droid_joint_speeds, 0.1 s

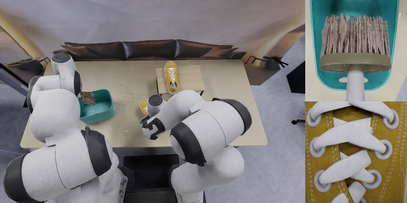R joints 13 5 13 -160 -8 166 48, 335 -51 85, 2 -1 -100, 51 -86 2, 69. L joints 53 -15 -35 -141 7 129 134, 423 389 284, -7 23 -97, -96 -26 1, 17. Camera -14 -26 1065, 44 -1 -90, -4 -100 -1

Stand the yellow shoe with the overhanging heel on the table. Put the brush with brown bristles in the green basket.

[0.08, 0.11, -0.11, 0.01, -0.02, 0.14, -0.02, 0.64, -0.01, 0.00, 0.00, -0.01, 0.00, 0.01, 0.00, 1.00]
